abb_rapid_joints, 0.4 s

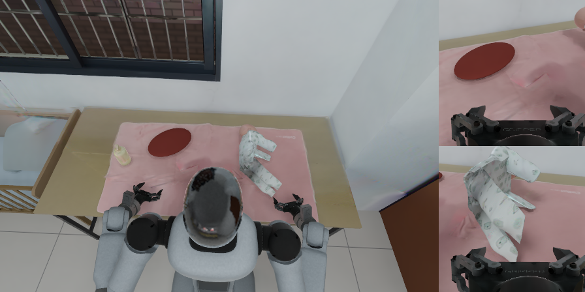R joints -121 73 71 136 21 -32 -38, 301 -333 167, 79 23 -57, 27 -96 -1, 102. L joints 128 -71 -75 -137 -27 31 32, 308 336 173, 79 -22 -57, -29 -96 -2, 102. Camera -190 -15 1308, 56 2 -83, 6 -100 2
T_ROB_R: MoveAbsJ [-120.8,73.0,71.3,135.9,20.9,-32.5,-37.5], vmax, fine, tool0;
T_ROB_R: g_MoveTo 101.8;
T_ROB_L: MoveAbsJ [127.9,-71.1,-74.8,-136.9,-27.2,31.3,31.7], vmax, fine, tool0;
T_ROB_L: g_MoveTo 101.8;

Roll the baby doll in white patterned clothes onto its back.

T_ROB_R: MoveAbsJ [-119.1,69.5,73.1,132.3,27.8,-34.4,-38.6], vmax, fine, tool0;
T_ROB_L: MoveAbsJ [121.4,-57.5,-68.6,-138.2,-38.5,41.5,15.4], vmax, fine, tool0;
